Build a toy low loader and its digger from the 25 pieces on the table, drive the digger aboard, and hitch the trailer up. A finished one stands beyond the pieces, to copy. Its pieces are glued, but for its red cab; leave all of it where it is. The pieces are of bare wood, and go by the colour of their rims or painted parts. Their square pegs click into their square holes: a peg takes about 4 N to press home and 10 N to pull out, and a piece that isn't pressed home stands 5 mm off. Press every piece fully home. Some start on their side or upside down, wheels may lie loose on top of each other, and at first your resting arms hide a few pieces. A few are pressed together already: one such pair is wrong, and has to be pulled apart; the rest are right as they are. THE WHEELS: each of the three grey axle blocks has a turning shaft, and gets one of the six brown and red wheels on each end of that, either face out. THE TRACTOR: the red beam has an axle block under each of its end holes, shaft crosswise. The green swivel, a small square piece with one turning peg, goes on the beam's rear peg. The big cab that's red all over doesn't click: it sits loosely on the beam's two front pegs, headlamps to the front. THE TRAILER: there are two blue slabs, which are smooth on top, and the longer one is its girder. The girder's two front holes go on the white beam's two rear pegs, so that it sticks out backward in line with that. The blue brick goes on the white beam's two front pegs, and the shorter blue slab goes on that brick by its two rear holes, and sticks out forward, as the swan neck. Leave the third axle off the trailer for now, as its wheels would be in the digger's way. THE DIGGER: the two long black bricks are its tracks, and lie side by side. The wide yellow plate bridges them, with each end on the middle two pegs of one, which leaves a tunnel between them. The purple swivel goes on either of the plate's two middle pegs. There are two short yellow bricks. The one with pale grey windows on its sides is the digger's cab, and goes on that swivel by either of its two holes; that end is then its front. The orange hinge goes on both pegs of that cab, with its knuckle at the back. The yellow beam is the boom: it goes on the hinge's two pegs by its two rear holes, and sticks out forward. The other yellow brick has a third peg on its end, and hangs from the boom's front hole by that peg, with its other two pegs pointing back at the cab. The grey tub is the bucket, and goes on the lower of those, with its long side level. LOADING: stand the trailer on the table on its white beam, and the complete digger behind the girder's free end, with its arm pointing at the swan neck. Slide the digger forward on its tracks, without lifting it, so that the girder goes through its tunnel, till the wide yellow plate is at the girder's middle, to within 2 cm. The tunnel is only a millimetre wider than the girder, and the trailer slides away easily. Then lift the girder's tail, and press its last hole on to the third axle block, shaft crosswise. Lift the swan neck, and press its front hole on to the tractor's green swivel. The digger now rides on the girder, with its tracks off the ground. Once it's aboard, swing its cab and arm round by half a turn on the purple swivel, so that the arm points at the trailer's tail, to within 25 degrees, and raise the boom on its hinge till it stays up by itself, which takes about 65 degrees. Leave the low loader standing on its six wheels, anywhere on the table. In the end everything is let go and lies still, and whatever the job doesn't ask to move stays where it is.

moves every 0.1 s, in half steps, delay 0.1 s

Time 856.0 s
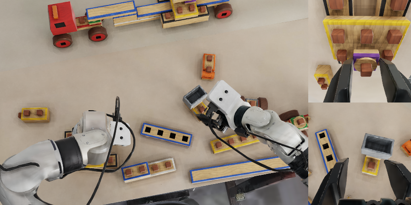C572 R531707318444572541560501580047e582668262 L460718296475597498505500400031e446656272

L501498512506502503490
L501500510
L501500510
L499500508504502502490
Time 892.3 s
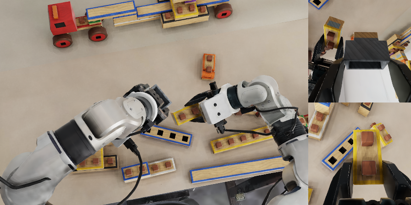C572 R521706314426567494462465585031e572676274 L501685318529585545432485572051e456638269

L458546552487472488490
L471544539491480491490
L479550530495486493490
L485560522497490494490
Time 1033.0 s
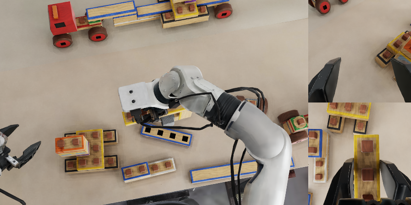C572 R489700310454588488475501597031e546655285 L432705302551551570581499442062e427658233

R435480489500512500490
R438480493500516500490
R436480493500516500490
R438480493500514500490
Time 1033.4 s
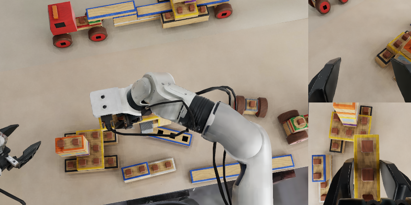C572 R476697307454588490480501598031e536653285 L432705302551551570581499442062e427658233

R464486502500510500490
R471490505500510500490
R475490505502510500490
R472490501502508500490
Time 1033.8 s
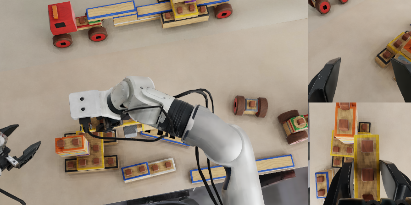C572 R468695305453588491484502599031e529652284 L432705302551551570581499442062e427658233

R479490506502508500490
R483492506502506500490
R487494507502506500490
R489496507
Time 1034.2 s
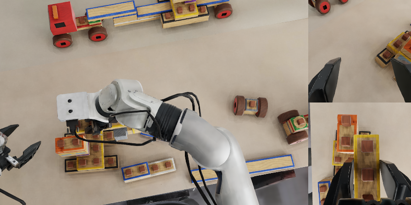C572 R464694304452588492486501599031e524652282 L432705302551551570581499442062e427658233

R489496507
R489496507500506498490
R493496507502506498490
R501498512502506498490
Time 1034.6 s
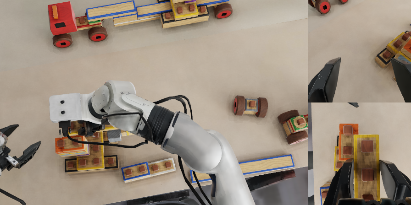C572 R461693303452588492487502599031e521652281 L432705302551551570581499442062e427658233

R505500513
R505502513
R505502509
R505502509
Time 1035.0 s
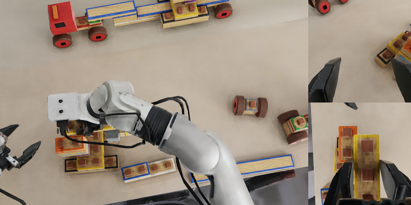C572 R461693303452587492488502599031e520652280 L432705302551551570581499442062e427658233

R505502509
R507502511
R507502509
R507502509
R507502509
R507500513
R507500513
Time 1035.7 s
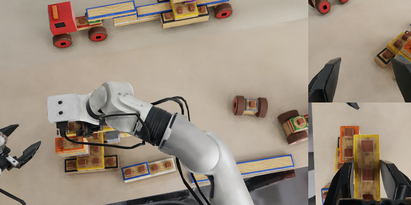C572 R461693303452588492487502599031e520652280 L432705302551551570581499442062e427658233

R507500513
R507502511
R507502511
R496502498
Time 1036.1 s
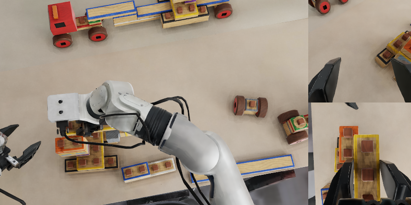C572 R461693303452588492487502599031e520652280 L432705302551551570581499442062e427658233

R489500489504504498490
R491500489
R491502487
R491502489504502498490
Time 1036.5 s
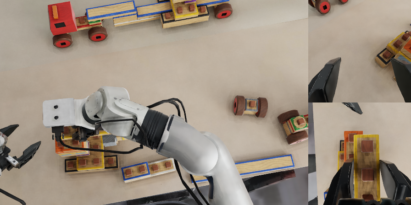C572 R459693300452588493488501599031e519651280 L432705302551551570581499442062e427658233

R491502489
R493502491
R496502498
R496504498
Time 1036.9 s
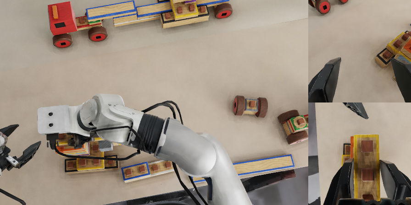C572 R456693297452588494488500599031e518651279 L432705302551551570581499442062e427658233

R496506498504502498490
R496504498
R500506500
R502508504
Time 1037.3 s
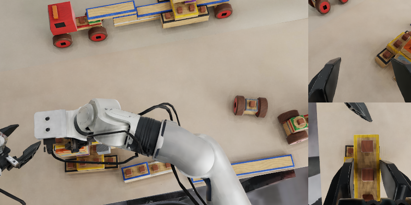C572 R455693296452588495488499599031e518651279 L432705302551551570581499442062e427658233

R503506506
R503506508
R505506509
R505506509
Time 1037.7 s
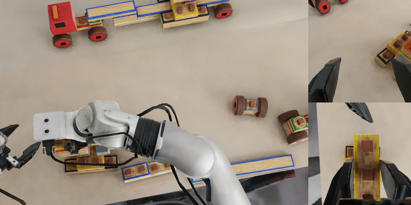C572 R455693295453588495488499599031e518651279 L432705302551551570581499442062e427658233

R505506509
R505504509
R505504509
R505506509
R505504511
R505504511
R505506511
R505506509
R505506509
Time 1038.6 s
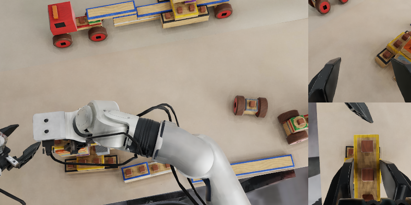C572 R455693295452588495488499599031e517651279 L432705302551551570581499442062e427658233

R505506509
R505508511
R505510511
R505510511
R505512511
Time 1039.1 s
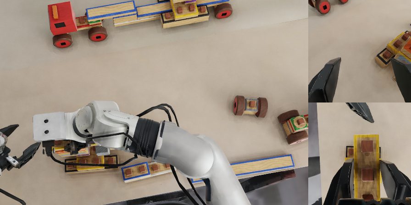C572 R455694295453588495488499599031e517651279 L432705302551551570581499442062e427658233

R505512511
R505510509
R505508509
R505508509
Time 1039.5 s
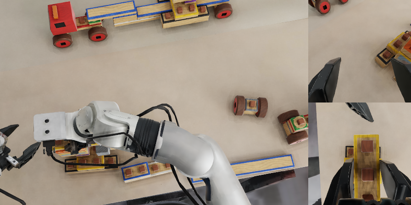C572 R455694295453588495488499599031e518652279 L432705302551551570581499442062e427658233

R505506509
R505506509
R505506509
R505506509
R505506511
R505504509
R503504508
R503502506
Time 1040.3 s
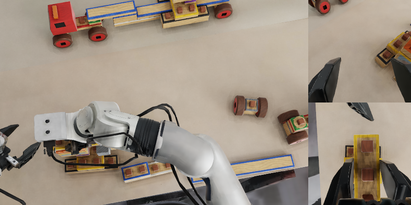C572 R455695295453588495488499599031e518652279 L432705302551551570581499442062e427658233

R503502506
R503502506
R503502506
R503502506
R503502506
R503502506
R503502506
R503502506
R504502504
R504502504
R502502504
R502502502
R502502502
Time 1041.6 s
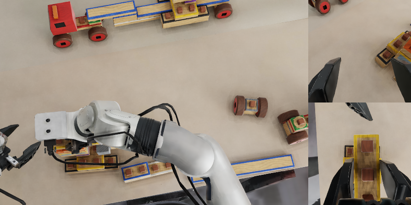C572 R455695296452588495488499599031e518652279 L432705302551551570581499442062e427658233

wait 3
R500504498
R498504496
R499504494
R499504492
R499504492
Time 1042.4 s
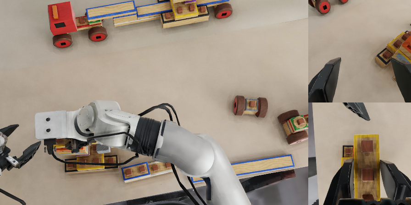C572 R455695297452588497489497599031e518652279 L432705302551551570581499442062e427658233

R499504492
R499504492
R499504492
R499504492
R499504492
R499504492
R499502494
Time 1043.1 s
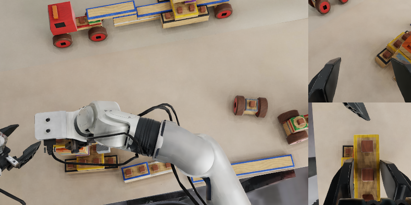C572 R455695297452588497489497599031e518652279 L432705302551551570581499442062e427658233

R501502494
R500502496
R500502496
hold
R500502496
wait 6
R500502496
R498504496
R498504496
R500504496
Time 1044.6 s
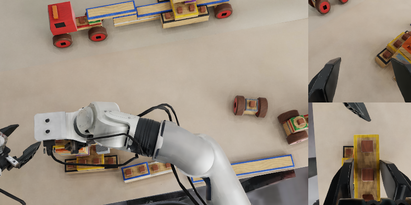C572 R455695296452588497489497599031e518652279 L432705302551551570581499442062e427658233

R500504496
R500504496
R500504496
R500504496
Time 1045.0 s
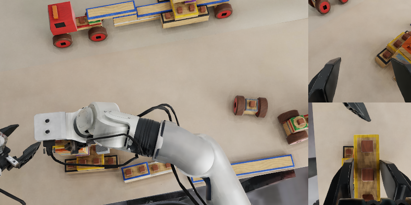C572 R455695296452588498490497599031e518652279 L432705302551551570581499442062e427658233

R500504496
R500504496
R500504496
R500504496
R500504498
R500504496
R500504496
R500504496
R500506496
R500506496
R500508496
R500510496
R501510494
R500510496
R500510496
R500510496
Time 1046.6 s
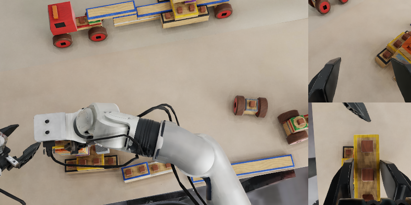C572 R455695296452588498489496599031e518652279 L432705302551551570581499442062e427658233

R500510496
R501510494
R501510494
R500510496
R500510496
R500510496
R501510494
R500510496
R500510496
R500506496
R501502494
R501500494
R501496494
R500496496
R498496498
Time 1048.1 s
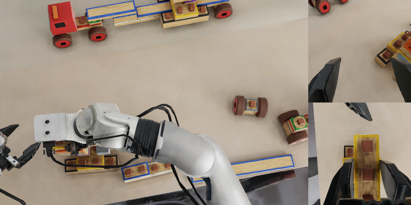C572 R455695295453588496489498599031e518652279 L432705302551551570581499442062e427658233

R498496502
R500496504
R500496504
R500496504
R500496504
R500496504
R500496504
R500496504
R500496504
R500496504
R500496504
R500494504
R500490504
R500490504502504502490
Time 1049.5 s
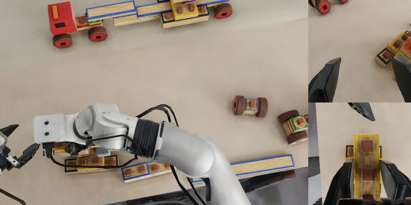C572 R455695295454588495489499599031e517652279 L432705302551551570581499442062e427658233

R497492508502506502490
R497494506
R497496506
R498498504
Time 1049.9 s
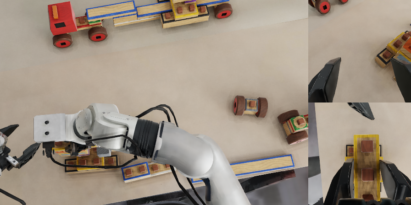C572 R455695295454589496490499600031e517652279 L432705302551551570581499442062e427658233

R498500504
hold
hold
hold
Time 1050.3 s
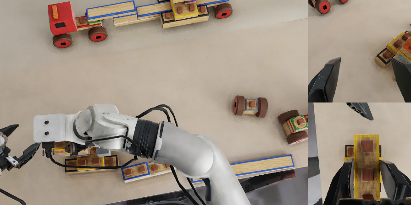C572 R455695295453588497491498600031e517652279 L432705302551551570581499442062e427658233

hold
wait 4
R498500502
R498500504502502502490
R497500506
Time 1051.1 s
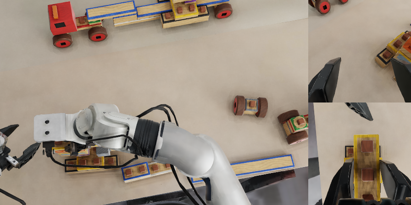C572 R455695296453588497491498600031e518652279 L432705302551551570581499442062e427658233

hold
hold
hold
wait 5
R498500500
